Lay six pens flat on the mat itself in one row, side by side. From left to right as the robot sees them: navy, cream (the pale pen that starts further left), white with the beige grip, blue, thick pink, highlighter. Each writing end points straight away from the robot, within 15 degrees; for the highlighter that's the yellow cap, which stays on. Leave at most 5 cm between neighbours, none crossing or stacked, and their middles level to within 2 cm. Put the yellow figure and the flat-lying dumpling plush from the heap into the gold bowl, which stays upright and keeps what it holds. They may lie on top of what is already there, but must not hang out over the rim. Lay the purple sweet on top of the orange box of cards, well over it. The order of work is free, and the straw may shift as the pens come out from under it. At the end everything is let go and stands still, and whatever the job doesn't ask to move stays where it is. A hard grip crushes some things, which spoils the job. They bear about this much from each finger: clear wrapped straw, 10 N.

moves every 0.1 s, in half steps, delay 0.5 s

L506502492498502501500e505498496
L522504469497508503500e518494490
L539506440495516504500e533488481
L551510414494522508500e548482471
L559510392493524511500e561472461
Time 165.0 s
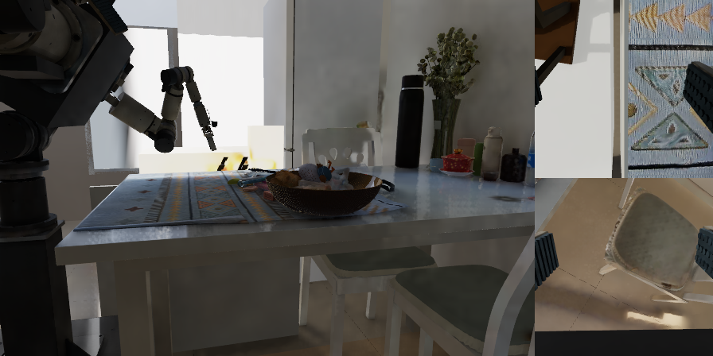C510 R458471363555583512562469428076e389424298 L445534601529595506523499403077e395511614

L561508375493526511500e567464453
L560508365493528511500e568456444
L556508363496526511500e567448437
L552506367500522510500e565440431
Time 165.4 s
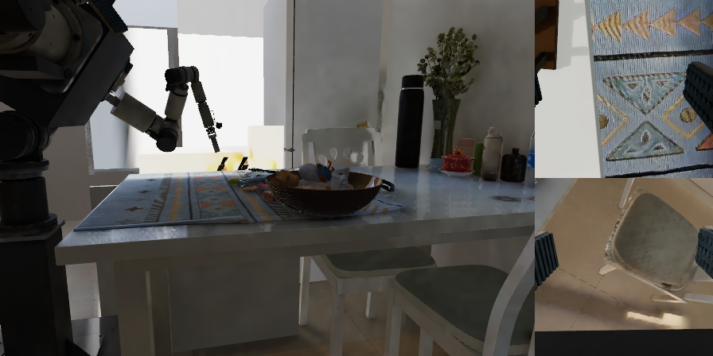C510 R458471363555583512562469428076e389424298 L453536588526597499512496401077e401508609

L549502377502518506500e558436426
L546500389504514505500e550434425
L545498406507510502500e540432426
L547496422507504496500e530436429
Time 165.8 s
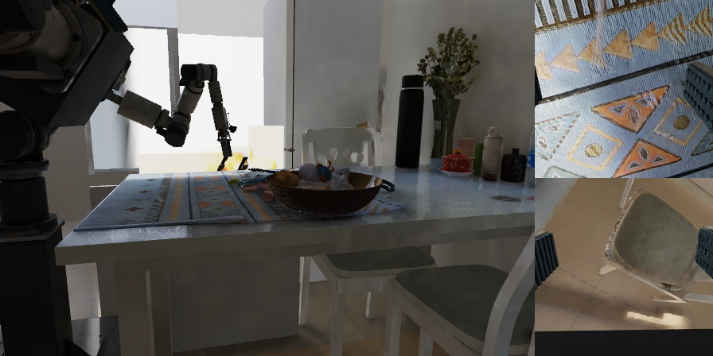C510 R458471363555583512562469428076e389424298 L467538558516598490492491401077e415499597

L549492437508502494500e522442435
L546488452506500492500e514448442
L542486466505498491500e507460455
L531488477504498492500e503470466
